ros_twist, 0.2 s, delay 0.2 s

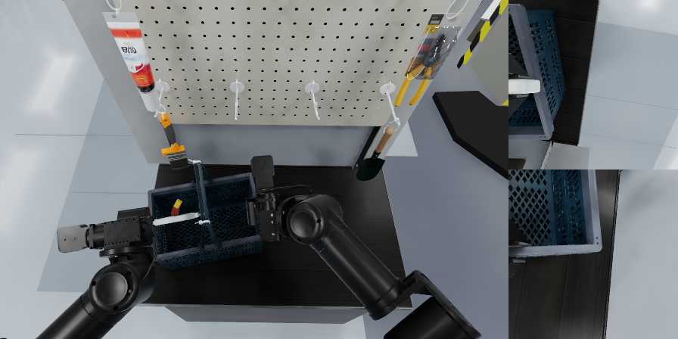R 531 -22 149, 51 10 -85, 19 -98 0, 10. L 456 251 203, 45 8 -89, 87 17 46, 14. Camera 155 -6 950, 52 -1 -86, -2 -100 0

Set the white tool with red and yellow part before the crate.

right_twist: {linear: {x: 0.000, y: 0.000, z: 0.000}, angular: {x: 0.00, y: 0.00, z: 0.00}}
right_gripper: {position: 0.000}
left_twist: {linear: {x: -0.122, y: 0.050, z: 0.001}, angular: {x: -0.05, y: 0.25, z: -0.04}}
left_gripper: {position: 0.000}
